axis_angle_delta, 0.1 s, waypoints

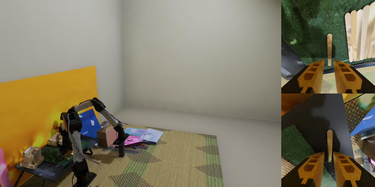R 444 -180 44, 12 -3 -99, -38 -93 -2, 20. L 278 113 30, 12 -2 -99, -29 -96 -1, 21. Camera -665 1167 855, 30 -92 -25, -95 -31 0

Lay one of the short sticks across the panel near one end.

right position: -0.2 -0.1 -0.5; rotation: -0.25 0.66 0.71 0.6; gripper: 2.0
left position: 0.1 -0.1 0.3; rotation: -0.51 -0.85 -0.16 1.3; gripper: 2.0
